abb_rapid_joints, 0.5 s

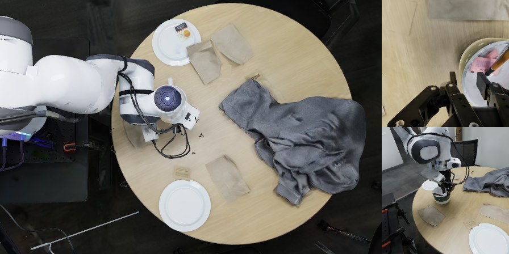R joints -9 24 5 -136 -4 160 -16, 497 -22 104, -1 1 -100, -25 97 1, 35. Camera 552 -211 1381, 0 12 -99, 100 -4 0
MoveAbsJ [-8.6,23.9,5.2,-136.0,-4.3,160.2,-15.6], vmax, fine, tool0;
g_MoveTo 35.5;

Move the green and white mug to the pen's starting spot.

MoveAbsJ [-7.3,28.1,3.8,-134.1,-5.5,162.4,-14.9], vmax, fine, tool0;
g_MoveTo 35.8;
